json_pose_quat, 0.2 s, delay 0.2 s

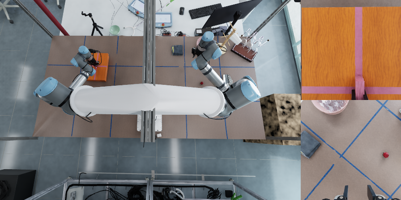R 513 -421 342, 0 1 -100, -77 -64 0, 39. L 563 597 84, 0 0 -100, -4 -100 0, 15. Camera -175 -30 1576, 23 1 -97, 1 -100 -1
{"right": {"position": [0.513, -0.421, 0.342], "rotation": [0.003, -0.904, 0.427, 0.003], "gripper": 0.039}, "left": {"position": [0.563, 0.597, 0.084], "rotation": [0.000, -1.000, 0.020, 0.000], "gripper": 0.015}}

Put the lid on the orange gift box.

{"right": {"rotation": [0.004, -0.904, 0.427, 0.002], "gripper": 0.040}, "left": {"position": [0.563, 0.595, 0.078], "rotation": [0.001, -1.000, 0.021, 0.000], "gripper": 0.000}}
